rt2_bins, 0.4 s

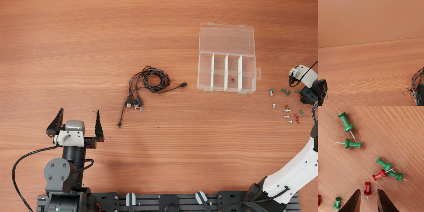R 328 -469 22, -2 0 -100, 69 -73 -2, 18. L 244 240 173, 100 -3 -9, -4 -99 -13, 93. Camera 43 19 881, 30 1 -96, -1 -100 -1

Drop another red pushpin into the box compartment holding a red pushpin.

0 128 128 124 128 128 128 207 128 128 128 128 128 128 0
